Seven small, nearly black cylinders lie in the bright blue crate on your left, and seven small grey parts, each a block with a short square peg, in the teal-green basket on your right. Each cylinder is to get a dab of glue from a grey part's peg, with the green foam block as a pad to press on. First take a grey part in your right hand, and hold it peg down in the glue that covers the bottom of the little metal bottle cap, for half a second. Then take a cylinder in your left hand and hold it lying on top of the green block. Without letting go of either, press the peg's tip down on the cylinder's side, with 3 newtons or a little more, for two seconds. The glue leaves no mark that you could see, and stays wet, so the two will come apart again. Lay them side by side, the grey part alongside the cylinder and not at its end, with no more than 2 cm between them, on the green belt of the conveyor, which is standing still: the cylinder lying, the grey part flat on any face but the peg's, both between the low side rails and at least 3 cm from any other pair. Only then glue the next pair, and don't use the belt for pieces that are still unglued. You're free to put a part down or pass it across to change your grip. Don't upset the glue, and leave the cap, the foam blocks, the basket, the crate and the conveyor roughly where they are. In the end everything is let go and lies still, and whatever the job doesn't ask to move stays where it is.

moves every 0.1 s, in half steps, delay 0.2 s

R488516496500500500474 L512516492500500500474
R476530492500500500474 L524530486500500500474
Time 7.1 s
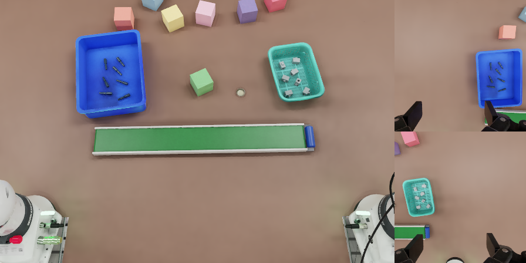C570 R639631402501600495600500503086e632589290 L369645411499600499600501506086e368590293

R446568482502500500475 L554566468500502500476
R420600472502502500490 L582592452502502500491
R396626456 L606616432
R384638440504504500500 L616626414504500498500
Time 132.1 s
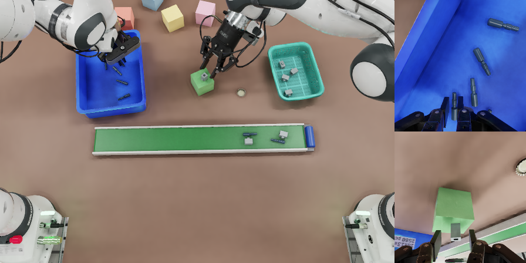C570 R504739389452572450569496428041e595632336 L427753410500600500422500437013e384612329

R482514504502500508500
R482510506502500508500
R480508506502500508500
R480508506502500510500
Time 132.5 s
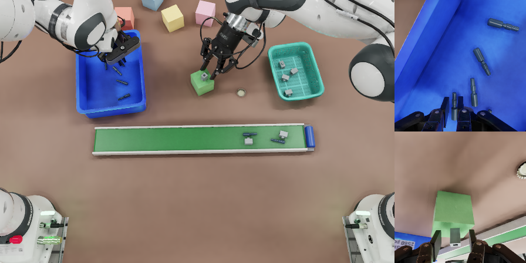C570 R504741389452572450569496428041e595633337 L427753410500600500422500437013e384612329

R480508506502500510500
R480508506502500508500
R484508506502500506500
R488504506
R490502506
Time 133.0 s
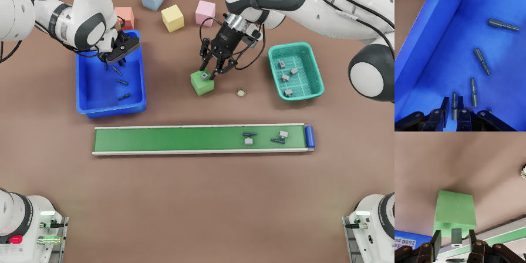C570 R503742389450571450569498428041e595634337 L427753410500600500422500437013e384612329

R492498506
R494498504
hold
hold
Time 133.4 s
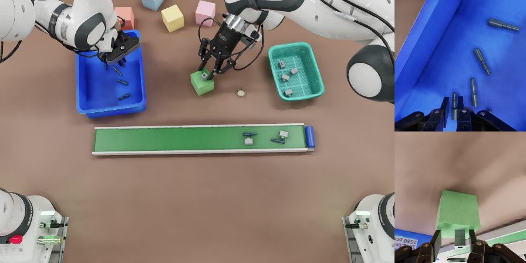C570 R502742390449571451569499428041e595634337 L427753410500600500422500437013e384612329

hold
R504502500
R504500500
R504500500
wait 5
R502498496
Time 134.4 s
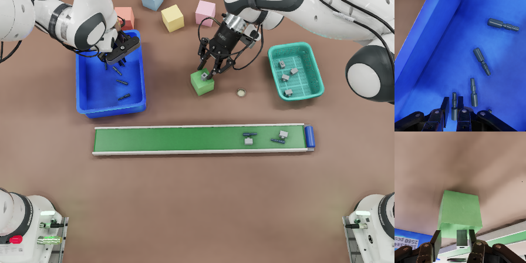C570 R502742390450571451569499428041e594635337 L427753410500600500422500437013e384612329

R502496496 L500502500500498500500
R504494494 L502506500500496500500
R506494490 L502512500500494500500
R508494486 L504514500500494500500
R510496482 L504516500500492500500
R510498482 L504514502500494500500
R512498482 L504512502
R510498484 L504510504
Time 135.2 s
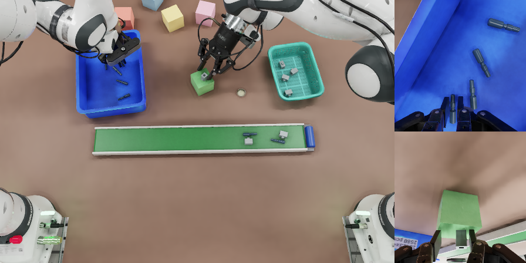C570 R502742389450571450569499428041e594635337 L427755409500600499423499436013e384613330

R510496486 L502508502
R508494488502502500460 L502508502
R508492490502502500460 L502506502
R508492490502502500460 L502506500
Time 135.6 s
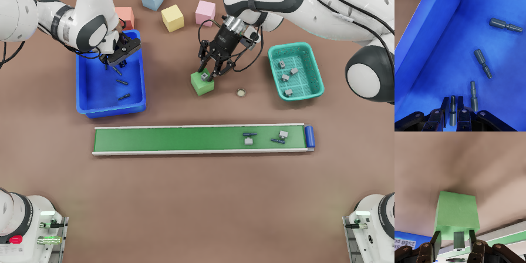C570 R502743389450571450569498428040e594635337 L427756409500600499423499436013e385614330

R508492492502502500475 L500506500
R508492492504500500486 L500506500
R508490494502500502486 L500506500
R504482494502500502486 L500504500
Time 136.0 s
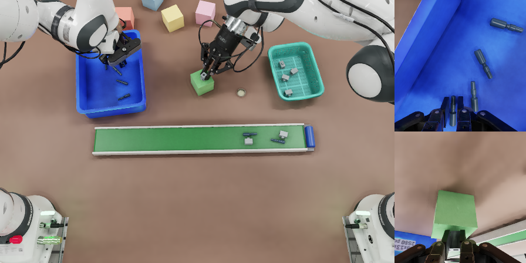C570 R503743388450571450569498427015e594634337 L427756409500600499424499435013e385614330

R502474498
R508460498508496494490
R514446498514494488490
R532448494530488472490
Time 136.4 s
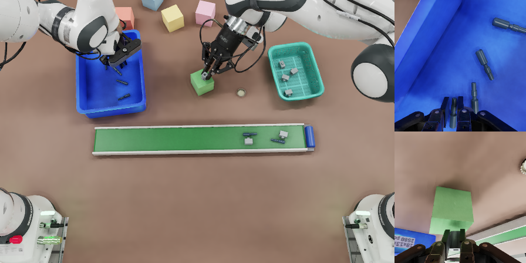C570 R503739387449571451569499427015e595629334 L427757409500600499425499434013e385614331

R548458490544484454490
R560474484556482442490
R566486478564480438490
R570496478568478438490
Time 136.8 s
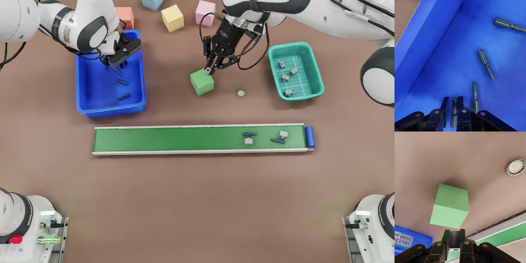C570 R507733388461583460573501431015e594622328 L427757409500600500425500434013e385614331

R574502480572478440490
R574504484572480444490
R572502486574480448490
R566498488572480452490
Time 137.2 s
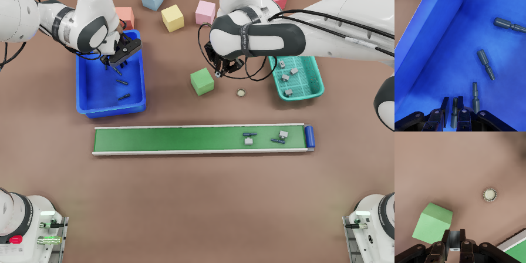C570 R516732385493599491581500441015e591610312 L427757409500600500425500434013e385614331

R562496490572480456490
R554500492570480460490
R550504496570480464490
R540526500564480470490
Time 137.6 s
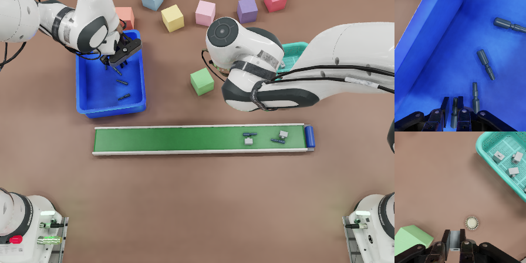C570 R528733382520592533587499451015e588604298 L427757409500600500425500434013e385614331

R530544504558482476490
R512560514542486484490
R498574524532490490490
R484566534522492494490
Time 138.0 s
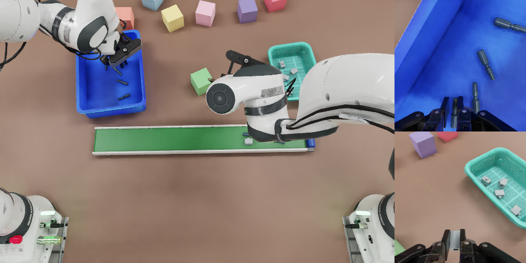C570 R536737378528579555590499457015e585604290 L427757409500600500425500434013e385614331

R478556538518494496490
R474538538516494498490
R468524538514494498490
R466512538514494500490
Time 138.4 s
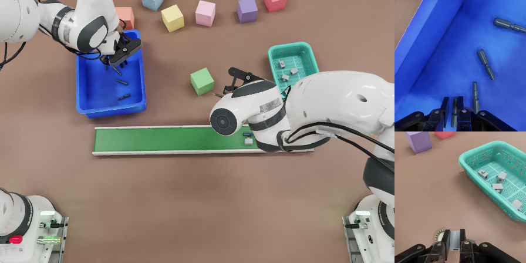C570 R539748376529575560591498458015e579609289 L427757409500600500425500434013e385614331

R466506536514494500490
R466502536514494500490
R466500536514494500490
R466500536514494500490
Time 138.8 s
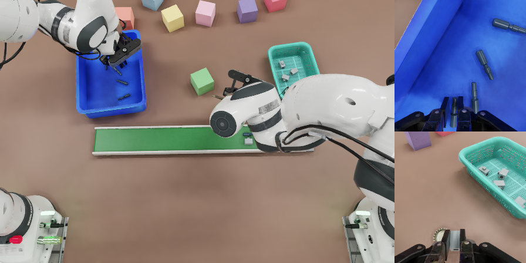C570 R540750376529574560591498458015e576611289 L427757409500600500424500434013e385614330

R468500536514494498490
R472502532512496498490
R478502524508496498490
R486500514
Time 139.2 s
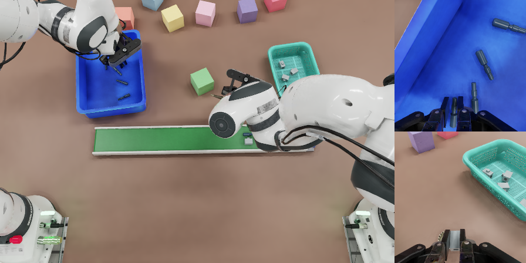C570 R537750379528572563591500460015e575612289 L427757409500600500424500434013e385614330

R494496506
R500494500
R506492498
R506492496
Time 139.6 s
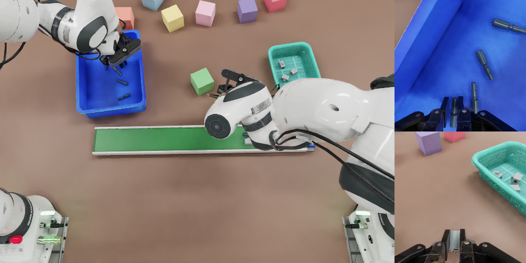C570 R535751381528570565592500461015e573615289 L427757409500600500424500434013e385614330

R506494496
R504494494
R504494494
R504494494
R504494494
R504496494
R504496494
R504498494
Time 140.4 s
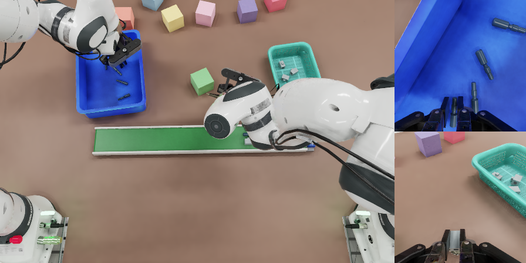C570 R535751382528570566592500461015e573615289 L427757409500600500424500435013e385614330

R504500494
R502500496
hold
hold
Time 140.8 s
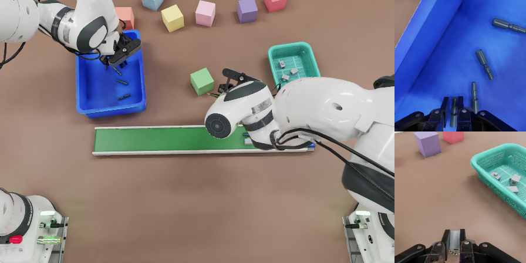C570 R535750381528570565592500460015e573614289 L427757409500600500424500435013e385614330

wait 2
R498502500
R498504502
R498504504
R498504504
R498504504
R498504506
R498504506
R498504506
R498504506
R498504506
R498504506
R498504504
R498504504
R498504504
R496504504
R496504502
R498504502
R498504500
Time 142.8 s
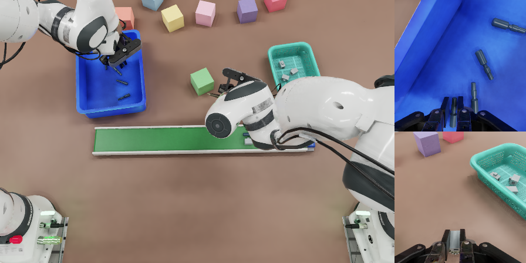C570 R535750381528571565592500461015e573614289 L427757409500600500424500435013e385614330

hold
hold
R500502500
hold
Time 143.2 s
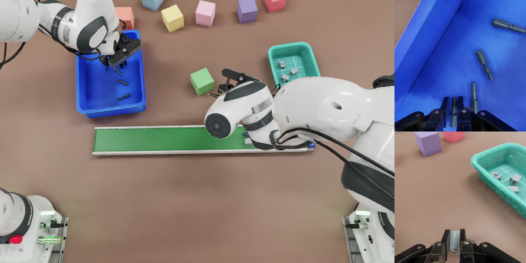C570 R535751381528570565592500461015e573614289 L427757409500600500424500435013e385614330

R500504500
R500506500
R500510500
R500512500
R498512500
R498512500
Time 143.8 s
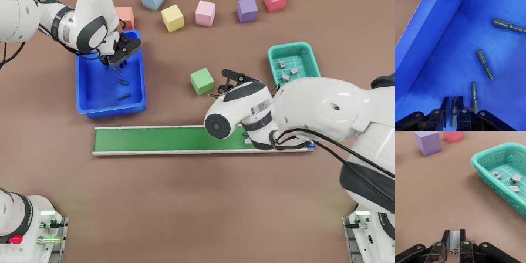C570 R535751381528570565592499461015e573615289 L427757409500600500424500435013e385614330

R496512500
R496510498
R496508498
R498506498
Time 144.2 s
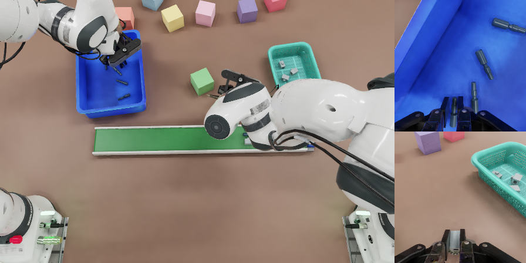C570 R535753381529570565592498461015e572616289 L427757409500600500424500435013e385614330

R498506498
R498504498
R498504498
hold
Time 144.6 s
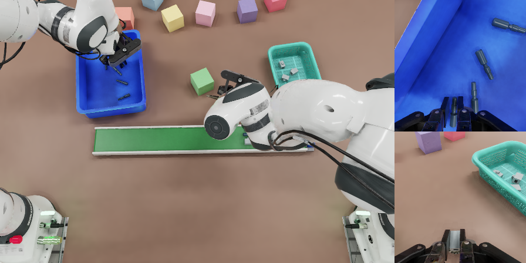C570 R535753381528570565592499462015e572616289 L427757409500600500424500435013e385614330

hold
R502504498
hold
R502504500
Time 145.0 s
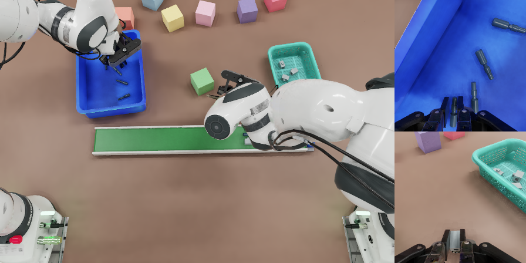C570 R535754381528571565592500461015e571616290 L427757409500600500424500435013e385614330

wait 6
R500502500
hold
R500504500
R500506500
R500506500
R500506500
R498506500
R498506500
R498506500
R500506500
R500506500
R500506500
R500504500
R500504500
R500504500 L500502500500500500486
R500504500 L500502500500500500486
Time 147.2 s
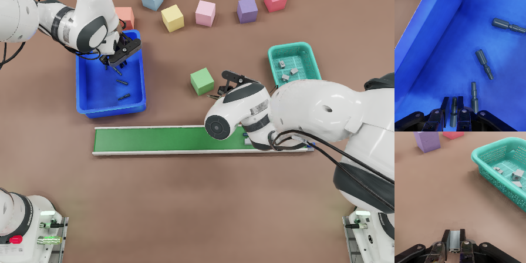C570 R535754381528571565592500460015e571617290 L427757409500600500424500435013e385614330

R500504500 L500502500500500500488
R500504500 L500502500500500500492
R500504498 L500502500500500500492
R500504498 L500502500500500500492
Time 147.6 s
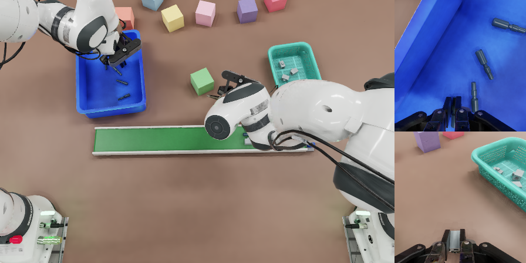C570 R535754381528571565592500460015e571617290 L427757409500600500424500435008e385614330

R500504498
R500504498
R500504498
R500504498
hold
R500502498
R500490498 L500500500
R500476498 L500498500
R500462498 L500490500
R502450498 L500480500
R502440498 L500456500
R504434496 L500432500
R502426494 L512400494500486500492
R502422492500496496490 L524374488500472500492
R486420484500490496490 L556378476500444498492
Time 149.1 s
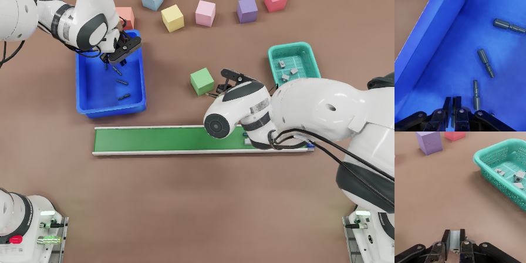C570 R534752382527571565592502460015e572615290 L428754410500600500425500434008e384613329

R472420474500484494490 L584392464498422496492
R454422466500476494490 L610426456498402494492
R442422462502472492490 L624456452498392494492
R436424460502468492490 L626476456498386494492
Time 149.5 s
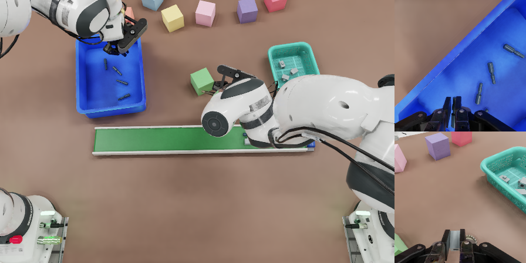C570 R528745381522570567594503466015e575612288 L437738409499600501452500412008e386608323

R432424462504468492490 L624486460498384494492
R430424466504468494490 L624490468498382492492
R428424468504468494490 L624494472498382492492
R430426470504468494490 L626498476498382492492
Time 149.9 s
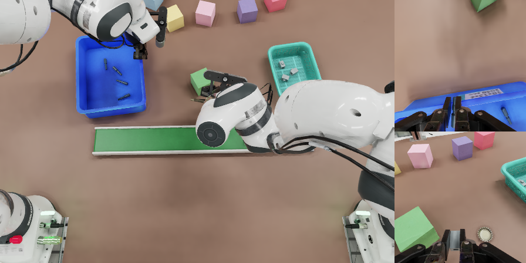C570 R518740376514569571598502479015e576610285 L453735403500600502502502400008e393607320

R432430472504470494490 L628498476498384492492
R444436474502474496490 L628498476498384494492
R456442478502478496490 L630496476498384494492
R472448484502482496490 L630496478500384494492
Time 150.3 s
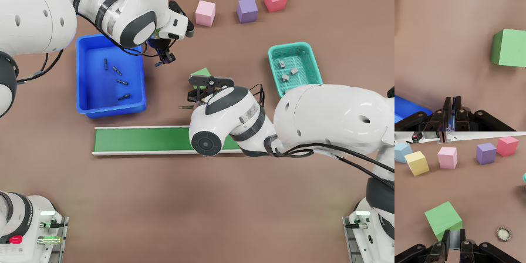C570 R505733372503567574600502494015e577609283 L473736398501600504566502425008e404611317

R484454488502486496490 L630496478500386494492
R494458492502490496490 L618502482500398494492
R500462492500494496490 L606508484500412494492
R502462494500494496490 L576520492500438496492
